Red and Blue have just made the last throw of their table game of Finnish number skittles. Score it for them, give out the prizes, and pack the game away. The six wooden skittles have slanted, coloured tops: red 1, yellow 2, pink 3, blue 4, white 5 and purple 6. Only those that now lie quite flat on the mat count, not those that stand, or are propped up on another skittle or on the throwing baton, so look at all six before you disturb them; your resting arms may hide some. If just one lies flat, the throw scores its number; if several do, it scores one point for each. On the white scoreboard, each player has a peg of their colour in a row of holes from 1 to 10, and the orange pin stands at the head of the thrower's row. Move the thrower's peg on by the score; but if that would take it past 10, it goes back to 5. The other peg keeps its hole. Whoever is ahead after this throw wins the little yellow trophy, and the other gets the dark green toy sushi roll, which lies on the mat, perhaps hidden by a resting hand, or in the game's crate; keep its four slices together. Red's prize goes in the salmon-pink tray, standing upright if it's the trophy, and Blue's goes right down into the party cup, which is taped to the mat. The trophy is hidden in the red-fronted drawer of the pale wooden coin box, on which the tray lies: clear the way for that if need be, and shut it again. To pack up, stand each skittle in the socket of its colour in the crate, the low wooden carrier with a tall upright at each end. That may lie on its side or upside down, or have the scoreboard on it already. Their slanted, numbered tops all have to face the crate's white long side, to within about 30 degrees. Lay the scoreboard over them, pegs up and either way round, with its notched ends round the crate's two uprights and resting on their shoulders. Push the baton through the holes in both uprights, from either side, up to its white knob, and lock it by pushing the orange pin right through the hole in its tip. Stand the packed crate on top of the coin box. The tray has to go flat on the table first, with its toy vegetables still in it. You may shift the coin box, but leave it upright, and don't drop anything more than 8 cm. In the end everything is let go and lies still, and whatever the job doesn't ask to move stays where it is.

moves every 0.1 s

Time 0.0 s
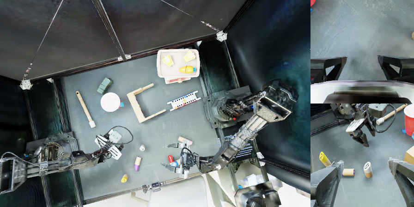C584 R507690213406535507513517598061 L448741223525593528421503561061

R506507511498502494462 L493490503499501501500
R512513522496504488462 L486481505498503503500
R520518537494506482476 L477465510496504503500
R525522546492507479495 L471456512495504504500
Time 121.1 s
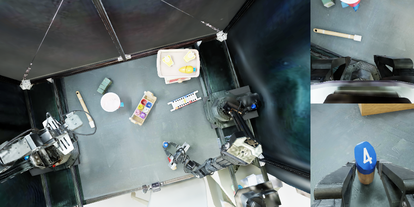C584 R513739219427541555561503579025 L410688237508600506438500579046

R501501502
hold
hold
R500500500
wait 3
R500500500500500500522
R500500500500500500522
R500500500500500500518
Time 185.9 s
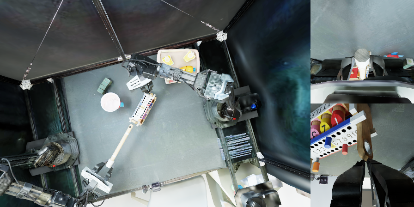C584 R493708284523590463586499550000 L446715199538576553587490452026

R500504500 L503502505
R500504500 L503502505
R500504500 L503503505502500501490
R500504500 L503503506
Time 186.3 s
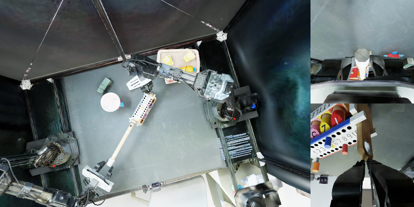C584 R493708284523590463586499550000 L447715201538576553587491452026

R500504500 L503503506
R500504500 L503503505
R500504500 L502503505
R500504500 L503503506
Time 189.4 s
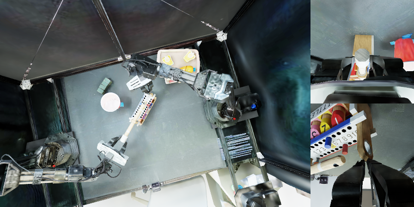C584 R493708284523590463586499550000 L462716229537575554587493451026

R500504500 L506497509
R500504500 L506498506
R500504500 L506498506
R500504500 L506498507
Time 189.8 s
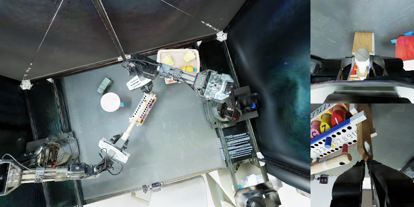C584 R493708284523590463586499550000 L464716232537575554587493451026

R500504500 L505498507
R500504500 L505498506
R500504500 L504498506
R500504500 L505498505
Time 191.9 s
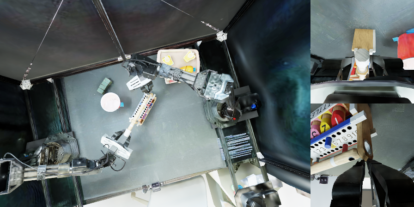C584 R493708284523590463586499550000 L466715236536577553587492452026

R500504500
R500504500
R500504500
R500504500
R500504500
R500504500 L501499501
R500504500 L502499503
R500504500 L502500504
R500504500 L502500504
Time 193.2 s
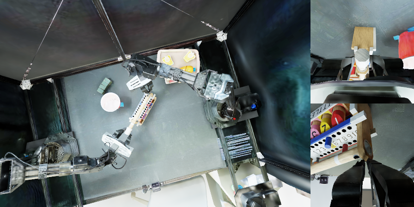C584 R493708284523590463586499550000 L467715238536577553587492452026

R500504500 L503500506
R500504501 L503499504
R500504501 L503499504
R500504500 L503500505
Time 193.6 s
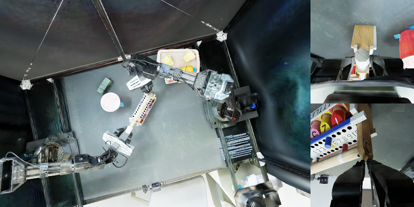C584 R493708284523590463586499550000 L468715240536577553587492452026

R500504500 L503500505
R500504500 L502500504
R500504501 L502500504
R500504501 L503500504
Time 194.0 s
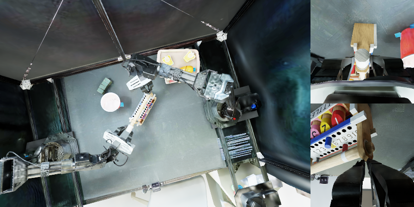C584 R493708284523590463586499550000 L469715241536577553587492452026

R500504501 L503500505
R500504500 L502500503
R500504500 L502501504
R500504500 L502500504
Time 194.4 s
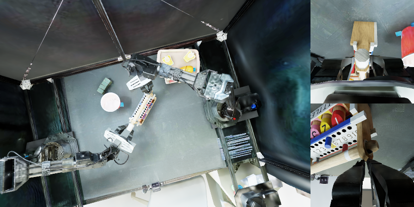C584 R493708284523590463586499550000 L470715243536577553587492452026

R501504501 L503500505
R500504501 L502501504
R501504500 L502500504
R501504500 L503500505
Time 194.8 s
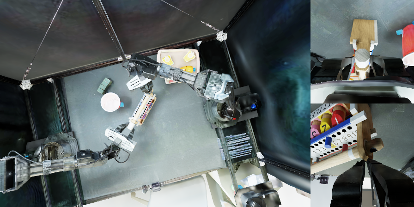C584 R493708284523590463586499550000 L471715245536577553587492452026

R501504500 L503501505
R501504500 L502500504
R501504500 L501500502
R501504500 L500500502
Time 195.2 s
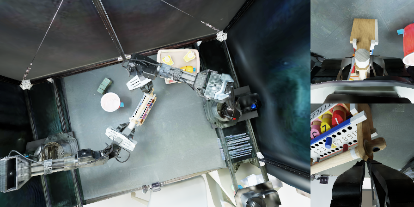C584 R493708284523590463586499550000 L471715245536577552587492452026

R501504500 L500501503
R501504500 L500501503
R501504500 L500501503
R501504500 L500501502
R501504500 L500500500
R501504500
R501504500
R501504500
R501504500 L500501500500500500515
R501504500 L500500500500500500515
R501504500 L500500500500500500513
R501504500
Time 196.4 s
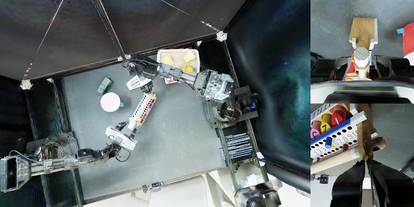C584 R493708284523590463586499550000 L471715246536577553587492452039

R501504500 L500500498
R501504500 L500500498
R501504500 L500500498
R501491500501501501500 L496492493
R501478500501502503500 L492483487499501499500
R500468499503501506500 L489476482498502498500
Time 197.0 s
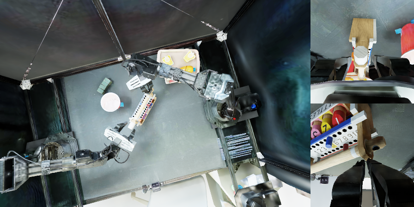C584 R492706284522590463587499550000 L470712244536577552587492452039

R500458498505499509500 L488473480498503498500
R499464483511491516500 L486478483496495497500
R498472468516484521500 L485483486494487495500
R496486448521477526500 L480485489490474492500
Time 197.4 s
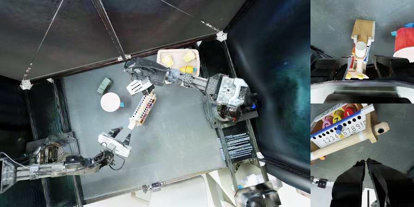C584 R491697279507597478580508559000 L465705239535578552591485462039

R496498437523474527500 L477484491488466490500
R496509436524474528500 L472484493487461489500
R495514438524474528500 L468485495486459488500
R493519449521477525500 L466486496486458488500
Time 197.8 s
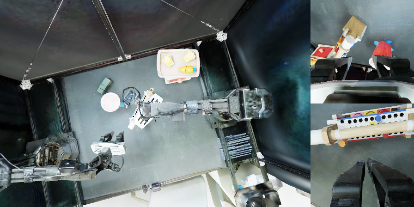C584 R489701257477597504554510584000 L455700237520583553594469512039

R493521458519480522500 L464487497486457488500
R493519476515485517500 L463488499486456488500
R494516488511489512500 L462488500485456488500
R498508497506494507500 L462489501485456488500
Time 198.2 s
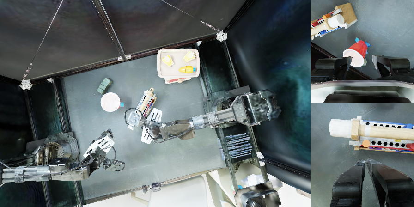C584 R486708248458590513537504593000 L443697236506589545568463563039

R500503502503498503500 L462489501485456488500
R502500501 L462490501485456488500
R503498500 L462490501485456488500
R503499500 L462491501485456488500
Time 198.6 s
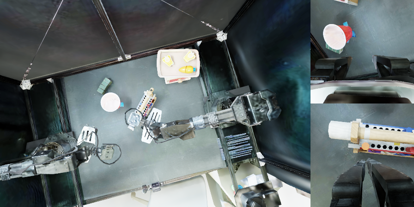C584 R485708249456589514536503593000 L430693236500595530518470594039

R503499500 L461493500485456488500
R502499500 L461495500485457489500
L462496499485458490500
L468497499487463491500
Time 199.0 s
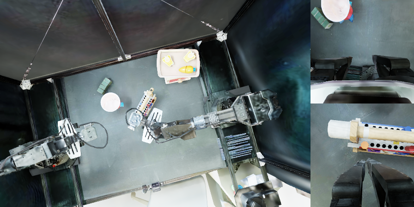C584 R486708249456589514536503593000 L417689237504599515464488592039

L473498499489468493500
L482500498492478495500
L487502498493484497500
L493503498496492499500
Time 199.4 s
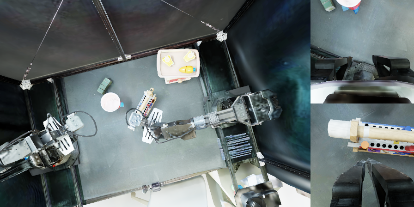C584 R486708249456589514536503593000 L411687237509599508440498580039

L496504498497496500500
L498504498
L499504499
L499505499
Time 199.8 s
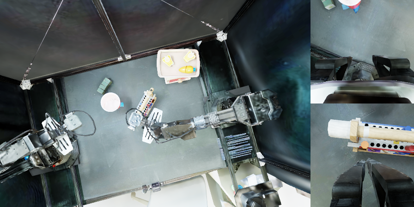C584 R486708249456589514536503593000 L410687237509599507439500579039

L499505499
L499504500
L500502500
hold
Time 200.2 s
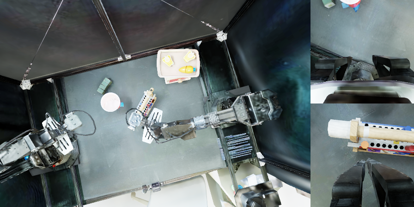C584 R486708249456589514536503593000 L410688237508599507439500579039

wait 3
R496508501500501500521
R492516502501501500521
R490522504501501499515
R491524505
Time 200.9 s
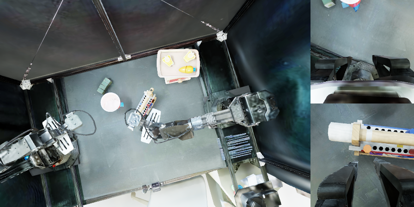C584 R484711248455588515536503593020 L410688237508599506438500579039

R492521505501501498500
R495515506
R496513506
R495512505
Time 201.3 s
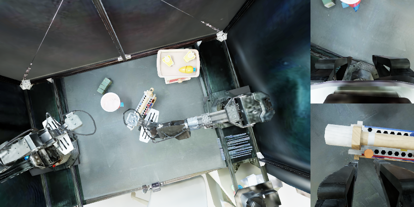C584 R482715249456588515536502593020 L410688237508599506438500579039

R495513506501501499500
R495512506
R495512506501501498500
R495513506
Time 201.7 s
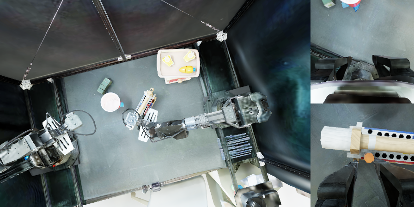C584 R481719249457589516536501593020 L410688237508599506438500579039

R496509505
R496504504
R496502503
R496502503
R496502503
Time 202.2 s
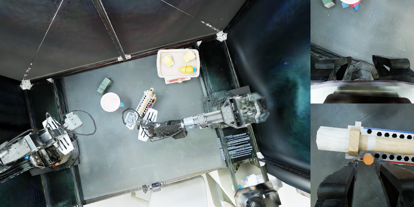C584 R481720250458589516537500593020 L410688237508599506438500579039

R496502503
R497501503
R498500502
R498499501
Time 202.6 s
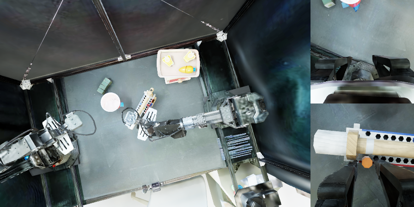C584 R480720251458589517537500593020 L410688237508599506438500579039

hold
hold
hold
hold
R501500500501501500480
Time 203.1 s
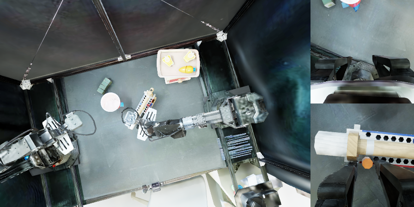C584 R480720251458589517537500593016 L410688237508599506438500579039

R501500500501501500480
R500500499500500500488
R500500499500500500488
R500500499500500500488
R500499499498500500490
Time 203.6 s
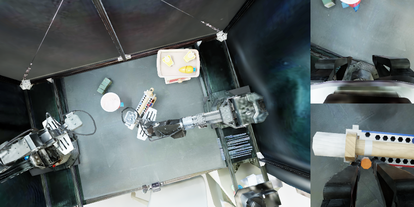C584 R480720251458589517538500592012 L410688237508599506438500579039

R500498500495499501490
R500495499496499501490
R501493499
R503490500
